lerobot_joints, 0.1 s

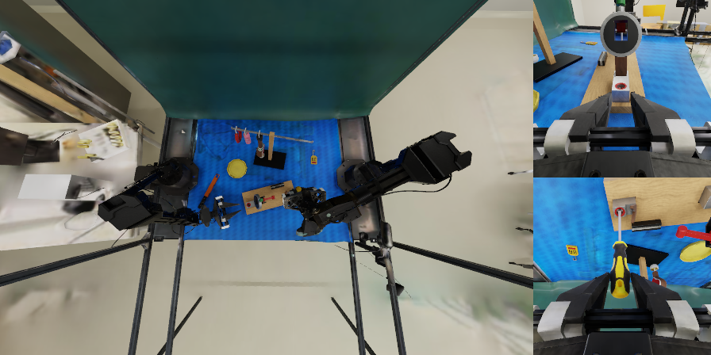R joints 30 5 10 -26 85 -66, -87 -122 196, 45 8 -89, -16 99 1, 28. L joints -61 32 50 -78 -82 7, -160 143 60, 27 -96 -10, -96 -28 0, 20. Camera -158 7 802, 20 0 -98, 1 -100 0
{"right_j1.pos": 29.6, "right_j2.pos": 4.8, "right_j3.pos": 9.9, "right_j4.pos": -25.5, "right_j5.pos": 85.1, "right_j6.pos": -66.0, "right_grip.pos": 44, "left_j1.pos": -60.7, "left_j2.pos": 31.8, "left_j3.pos": 50.3, "left_j4.pos": -77.6, "left_j5.pos": -82.1, "left_j6.pos": 7.4, "left_grip.pos": 32}

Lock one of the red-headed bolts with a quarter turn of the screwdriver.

{"right_j1.pos": 29.5, "right_j2.pos": 5.1, "right_j3.pos": 10.3, "right_j4.pos": -25.4, "right_j5.pos": 84.5, "right_j6.pos": -65.8, "right_grip.pos": 23, "left_j1.pos": -60.7, "left_j2.pos": 31.8, "left_j3.pos": 50.3, "left_j4.pos": -77.6, "left_j5.pos": -82.1, "left_j6.pos": 7.4, "left_grip.pos": 31}
